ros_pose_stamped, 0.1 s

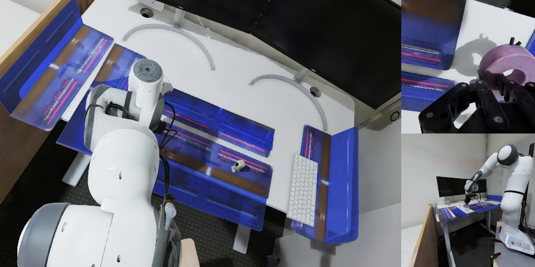R 516 -128 91, 21 -6 -98, 21 98 -1, 23. Camera -10 -4 994, 42 -31 -85, -14 -95 28
pose: {position: {x: 0.5157, y: -0.1276, z: 0.0907}, orientation: {x: 0.104, y: 0.988, z: -0.018, w: 0.109}}
gripper: {position: 0.0228}

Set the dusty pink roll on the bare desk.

pose: {position: {x: 0.4984, y: -0.1445, z: 0.0509}, orientation: {x: 0.109, y: 0.986, z: -0.013, w: 0.129}}
gripper: {position: 0.0004}
